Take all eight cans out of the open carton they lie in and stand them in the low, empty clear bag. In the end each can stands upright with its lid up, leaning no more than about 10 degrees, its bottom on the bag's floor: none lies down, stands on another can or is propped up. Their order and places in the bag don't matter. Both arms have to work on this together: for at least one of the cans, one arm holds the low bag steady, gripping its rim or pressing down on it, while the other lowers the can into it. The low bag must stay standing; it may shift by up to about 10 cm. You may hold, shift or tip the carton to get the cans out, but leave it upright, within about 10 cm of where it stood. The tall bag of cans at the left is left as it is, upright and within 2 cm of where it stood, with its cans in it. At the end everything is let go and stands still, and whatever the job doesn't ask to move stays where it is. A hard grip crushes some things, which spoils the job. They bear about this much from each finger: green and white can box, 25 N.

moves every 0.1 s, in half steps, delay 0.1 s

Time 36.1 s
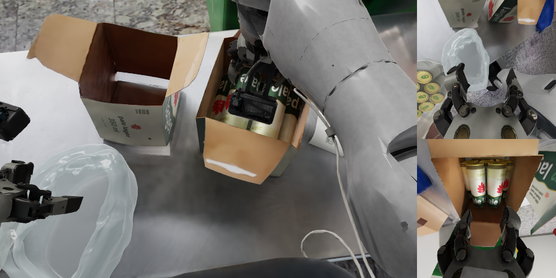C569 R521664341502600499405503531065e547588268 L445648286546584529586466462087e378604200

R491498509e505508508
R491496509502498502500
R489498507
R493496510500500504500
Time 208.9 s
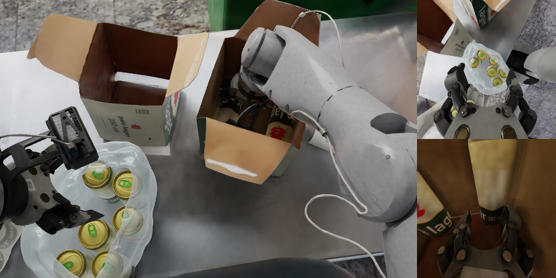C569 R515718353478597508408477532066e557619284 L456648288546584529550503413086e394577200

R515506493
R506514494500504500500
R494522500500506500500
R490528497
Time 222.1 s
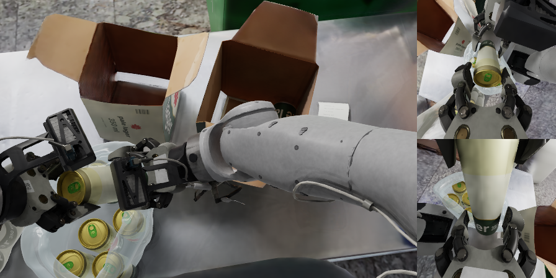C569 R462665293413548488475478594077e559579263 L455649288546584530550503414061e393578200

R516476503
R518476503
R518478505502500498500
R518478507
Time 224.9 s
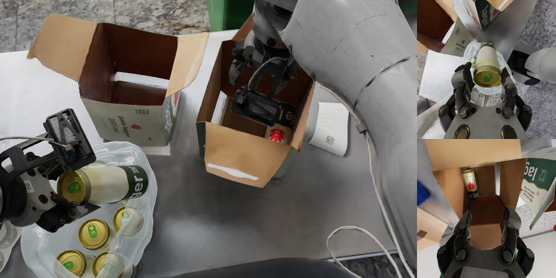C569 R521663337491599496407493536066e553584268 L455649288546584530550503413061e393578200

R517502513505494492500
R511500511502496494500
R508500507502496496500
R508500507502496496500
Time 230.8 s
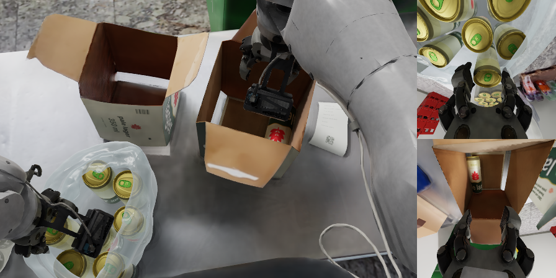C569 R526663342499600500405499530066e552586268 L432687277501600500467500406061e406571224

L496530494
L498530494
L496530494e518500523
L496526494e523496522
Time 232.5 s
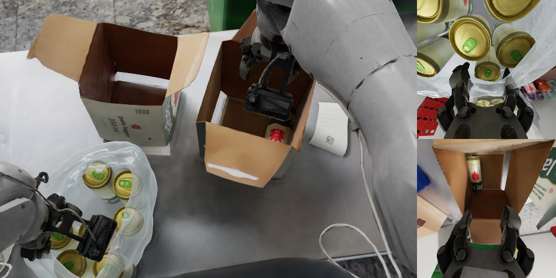C569 R526663342499600500405499530066e552586268 L431693277500600499466499406069e412570229

L502474502e523478486
L498474502
L498472500
L498472500
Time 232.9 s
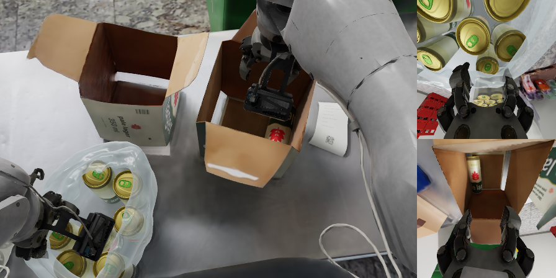C569 R526663342499600500405499530066e552586268 L432688277500600499466499406069e415567226

L500472502502500500517e527478484
L500472502502500500517e535476484
L496472502500500502511
L498474500
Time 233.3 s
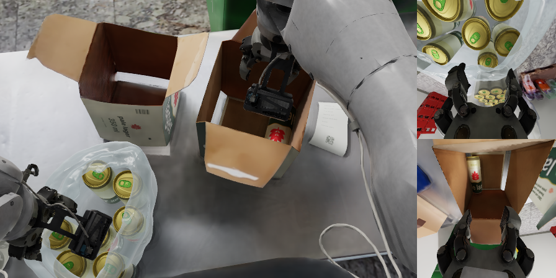C569 R526663342499600500405499530066e552586268 L432682276500600499466499406085e419563222

L498482502
L498492502e516492497
Le516494501
hold
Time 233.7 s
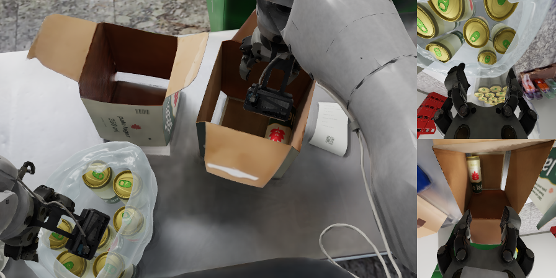C569 R526663342499600500405499530066e552586268 L432680276500600499466499406085e420562221

hold
hold
L502498504e504498500
L507498509504496498500e500498498
L515494515509490493500e496500494
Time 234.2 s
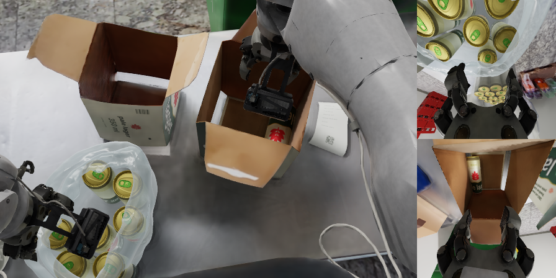C569 R526663342499600500405499530066e552586268 L432679277500600500467500406085e421562221

L523490522511486489500e491500489
L524486528513482487500e487502487
L528482534515478485500e485502485
L529476538517472483500e483502483
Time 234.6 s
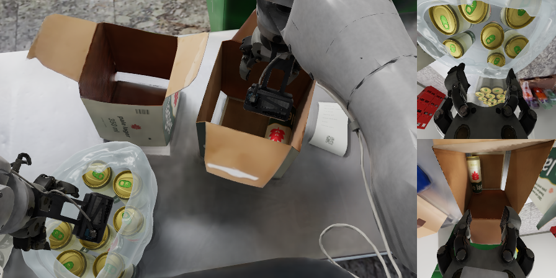C569 R526663342499600500405499530066e552586268 L437677283509599511481512403085e418562218

L529470540517468479500e479504479
L527466540516466477500e477504478
L523462542516462477500e477506478
L519460539513458479500e478506476
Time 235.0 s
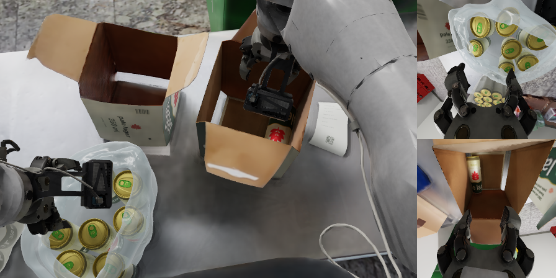C569 R526663342499600500405499530066e552586268 L442670292519595527510525404085e414563214

L516458533510456477500e476508476
L514460525506456474500e476510476
L511462519502454474500e476510476
L509464511498454474500e476510476
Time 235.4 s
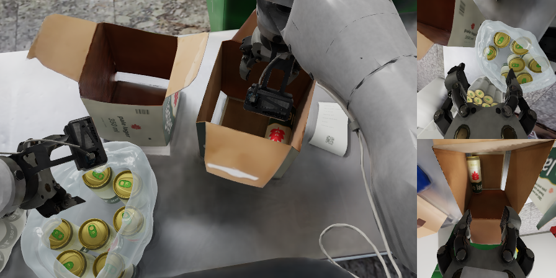C569 R526663342499600500405499530066e552586268 L444663298523590537542525413085e410564210

L510466503494456474500e476512476
L512470495490460471500e478512476
L517472489488462471500e477512478
L517476483484464473500e479514481
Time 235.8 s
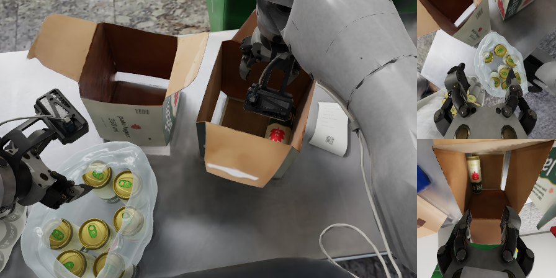C569 R526663342499600500405499530066e552586268 L446656298528587540572508431085e405567205

L524478476482470473500e481514483
L524478474482474475500e483512483
L526478474482478477500e485512485
L526480474482482477500e485512487
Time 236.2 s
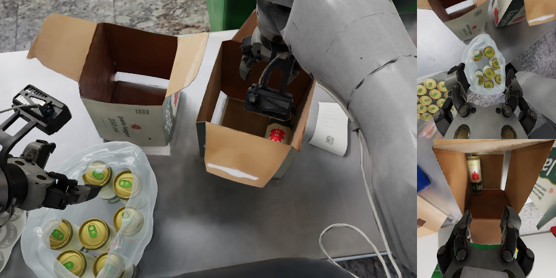C569 R526663342499600500405499530066e552586268 L450652293536586535585485450085e402569201

L524482478485486479500e487510489
L519484481489490485500e491508491
L515488485491494489500e494506494
L511492491494496494500e496504498
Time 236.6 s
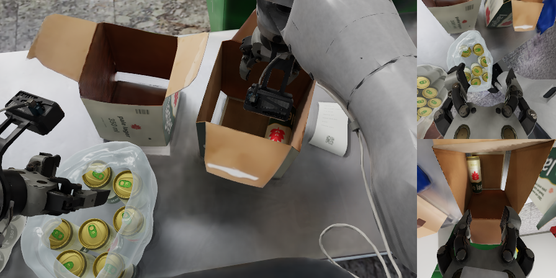C569 R526663342499600500405499530066e552586268 L455648288545584530586468461085e399571199

L504496496e498502500
hold
hold
hold
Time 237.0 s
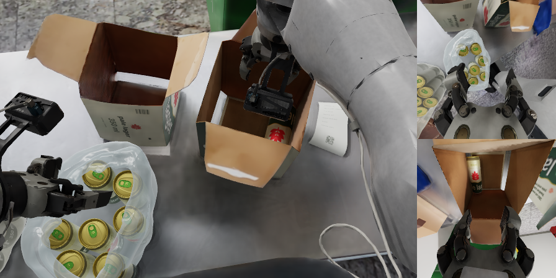C569 R526663342499600500405499530066e552586269 L456648288545584530586467462085e399571199

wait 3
R514524507501496492500
R525546512499494488500
R529560512495494486500
R529562514495494486500
R523564510497496488500
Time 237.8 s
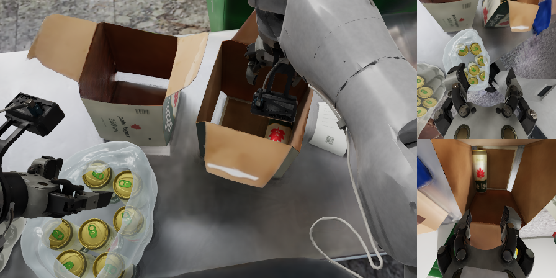C569 R531672344507600499404507526066e550591272 L456648288545584529586467462085e399571199

R520564505497496490500
R516564503499496492500
R512566501498498494500
R508568495496498494500e509534519
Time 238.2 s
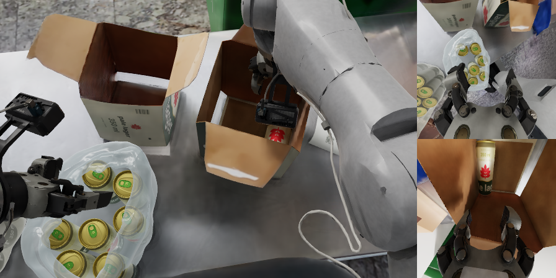C569 R535684346514599498404514523066e549598275 L456648288545584529586467462085e399571199

R508570495498498494500e511536519
R506570494498498498500
R511568493496498496500
R510568495496498494500
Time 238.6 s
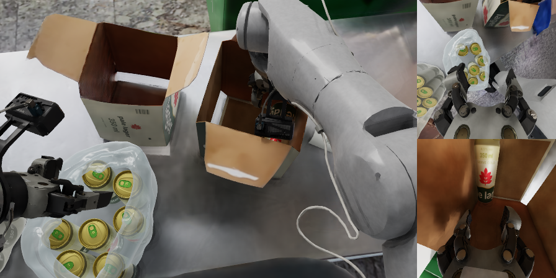C569 R536698345518598497404518521066e550605279 L456648288545584529586467462085e399571199

R510568497498498494500
R510568497
R510568495498498496500
R506552496
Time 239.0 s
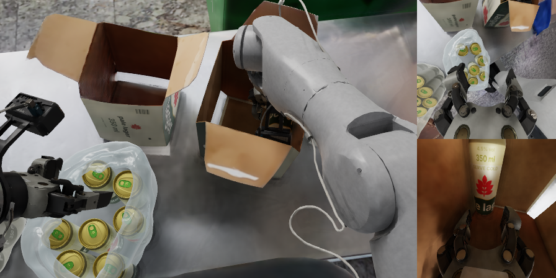C569 R538711344522598497404522520066e549612281 L456648288545584529586467462085e399571199

R502536498
R500520502
R502514502500498498500
R492508503500494498500
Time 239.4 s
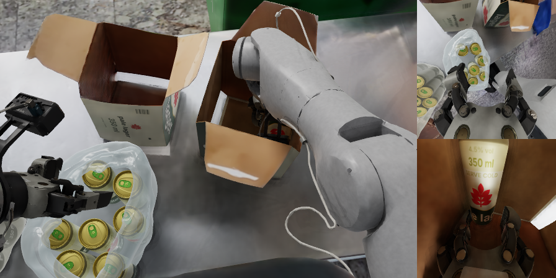C569 R539718344523597496405523519066e549618282 L456648288545584529586467462085e399571199

R482506505500494500500
R492514501500492500500
R508522495500490500500
R513526493
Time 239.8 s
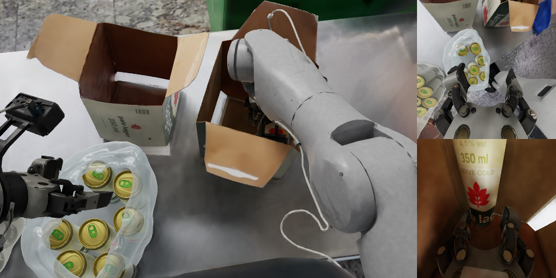C569 R537720345524597498404524514067e547620282 L456648288545584529586467462085e399571199

R507526492e516516507
R502522496e514518505
R498520496
R502512498498502502479
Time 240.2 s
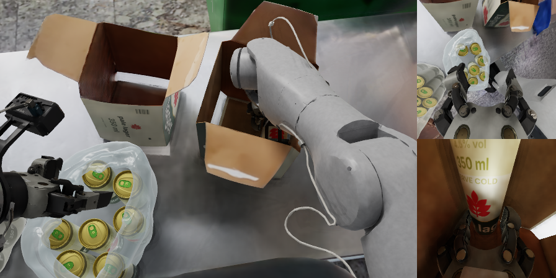C569 R539724344524597498404524512067e549622283 L456648288545584529586467462085e399571199

R504506498498500502479
R506502502500500500485
R506502506500500500485
R506502506500500500485
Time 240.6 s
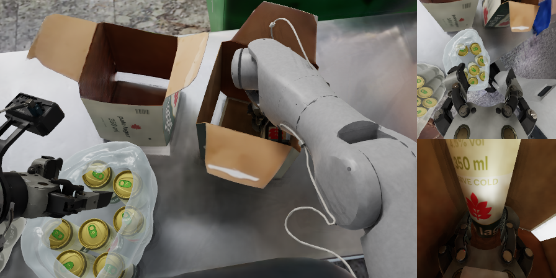C569 R539725345523597498403523512061e550623283 L456648288545584529586467462085e399571199

R506502504
R506502502500500498514
R506502502500500498508
hold
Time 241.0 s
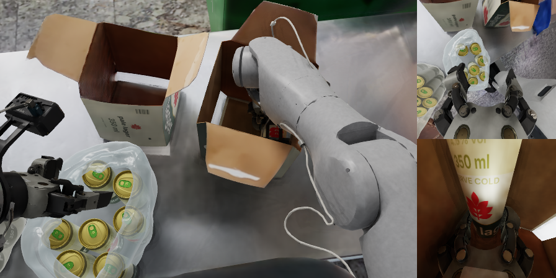C569 R539725345523597497404523512067e550624283 L456648288545584529586467462085e399571199

hold
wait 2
R498500496
R495500490
R495500492
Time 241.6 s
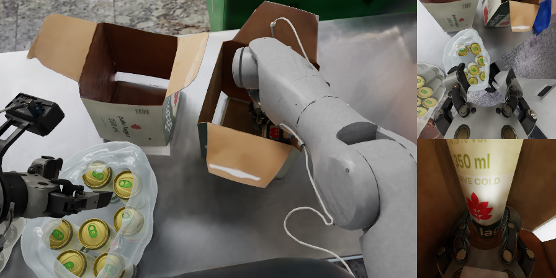C569 R540725345524597498404524512069e550624283 L456648288545584529586467462085e399571199

R494498496
R496498498500502502463
R498498498500502502463
R498500498500500502472
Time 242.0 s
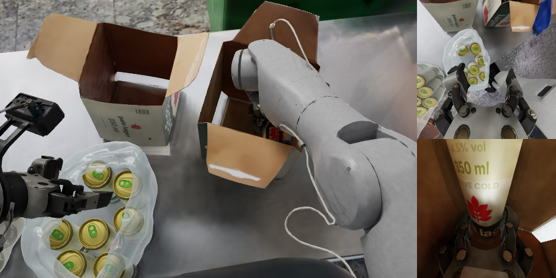C569 R540725344524597498404524513061e550623283 L456648288545584529586467462085e399571199

R496500500500500502472
R496496500500500502472
R496494500
R496490500
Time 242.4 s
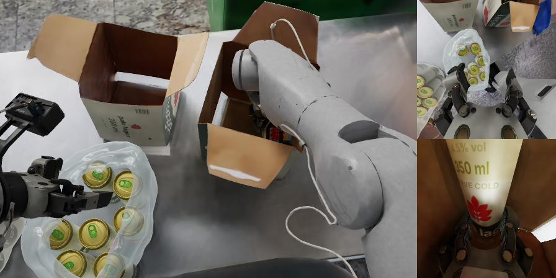C569 R540725344524597498404524512061e550622283 L456648288545584529586467462085e399571199

R496486502
R494484504
R494482504
R494480504
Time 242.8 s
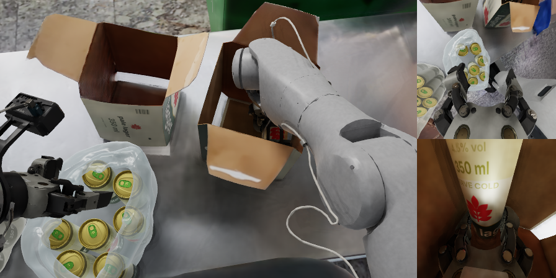C569 R539723344524597497404524512061e550621283 L456648288545584529586467462085e399571199

R494478504
R492472503
R492466503
R488450505502504504490
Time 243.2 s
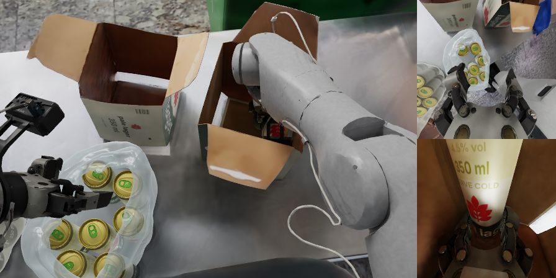C569 R539719344523597497404523512061e550618282 L456648288545584529586467462085e399571199

R484440505503506508490
R481434507503508512490
R485432509503508512490
R487432507503508512490
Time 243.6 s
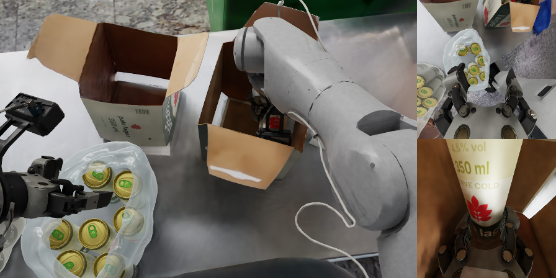C569 R536707345517598497403517517061e552610281 L456648288545584529586467462085e399571199

R485434507503508512490
R485434507503508510490
R486434505503508510490
R488434503503506510490
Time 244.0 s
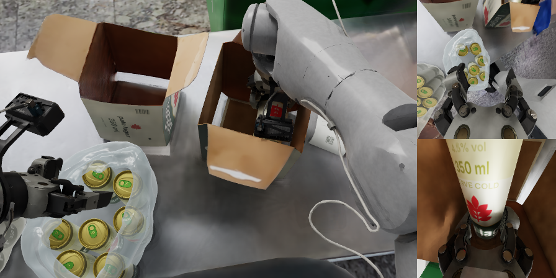C569 R534697345511599498403511522061e554603279 L456648288545584529586467462085e399571199

R490432505501504508490
R492432505502502506490
R493432508504502506490
R494432506504502506490
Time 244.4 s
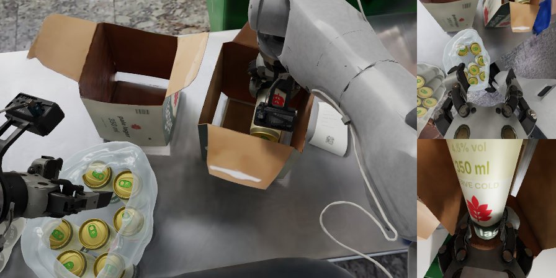C569 R532684345506600498403507524061e556597277 L456648288545584529586467462085e399571199

R494432506504502506490
R494430506504502504490
R496430506504502504490
R494432506504502506490
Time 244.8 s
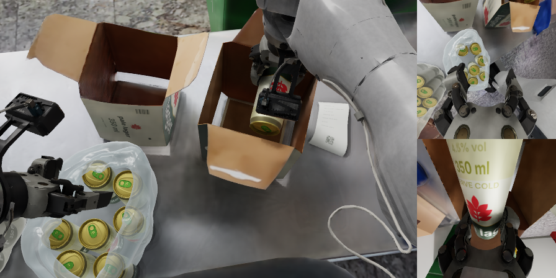C569 R532672345503600499403503526061e557592274 L456648288545584529586467462085e399571199

R494432506504502506490
R496456506
R498480506
R496494500
